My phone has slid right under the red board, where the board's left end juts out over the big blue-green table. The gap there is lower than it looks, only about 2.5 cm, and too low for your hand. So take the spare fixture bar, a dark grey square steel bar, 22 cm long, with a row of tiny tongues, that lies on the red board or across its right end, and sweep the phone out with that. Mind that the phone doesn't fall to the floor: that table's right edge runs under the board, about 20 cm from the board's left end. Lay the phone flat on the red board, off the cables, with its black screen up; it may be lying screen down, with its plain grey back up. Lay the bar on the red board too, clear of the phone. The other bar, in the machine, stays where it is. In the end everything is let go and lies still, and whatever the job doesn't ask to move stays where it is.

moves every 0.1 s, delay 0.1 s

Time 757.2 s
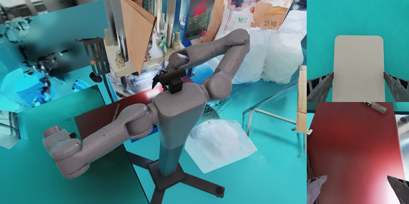C556 R502757432449582473454500589082e606675452 L371789364481594527582500557069e428679306

L498483501
L499483501
L498486501
L498486502
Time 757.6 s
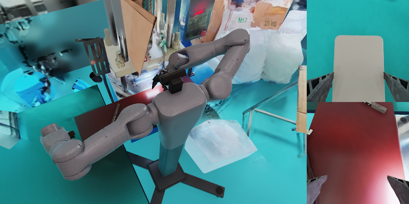C556 R502757432449582473454500589082e606675452 L371784364481594527582500557069e430676304

L499484501
L499483501
L498483501
L498483501
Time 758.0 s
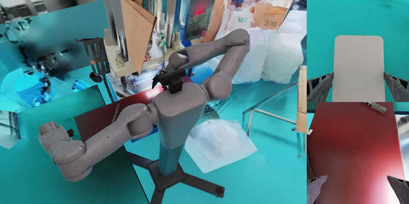C556 R502757432449582473454500589082e606675452 L371778364481594527582500557069e432675303

L498483501
L499486501
L499491501
L499496501
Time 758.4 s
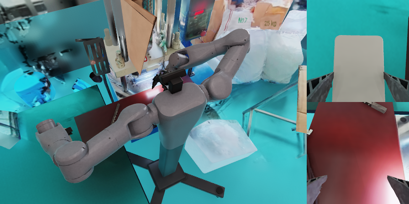C556 R502757432449582473454500589082e606675452 L371773364481594527582500557069e433673302

L499498501
L499498501
L499498501
L499498501
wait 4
R502501501498502500500e503501498
R508502501494506500500e510503495
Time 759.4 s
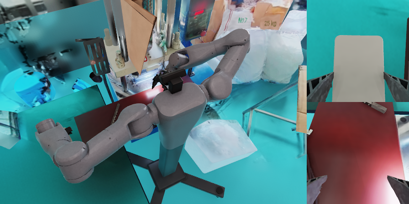C556 R502758432449582473454501589082e607675452 L371772365481594528582500557069e434673302

R516503500487510500500e519506489
R520503499481515500500e526509483
R521502499476520502500e532514478
R519498496472522506500e536519472
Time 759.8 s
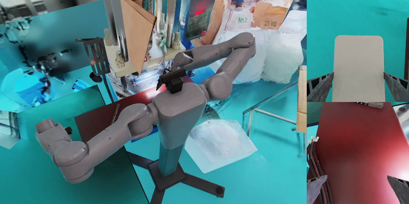C556 R508759431444575465469521593082e614678447 L371772365481594528582500557069e434673302

R515493496468525509500e536524468
R508487497466526512500e534529464
R503483499467526516500e531533462
R499480501467526518500e526536461
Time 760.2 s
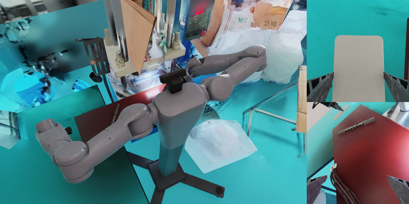C556 R513755429422546458494560579082e628687435 L371772365481594528582500557069e434673302

R496478504468524520500e520538463
R498483504469522519500e514536465
R495479508471521520500e511541464
R494480510479517518500e506536471
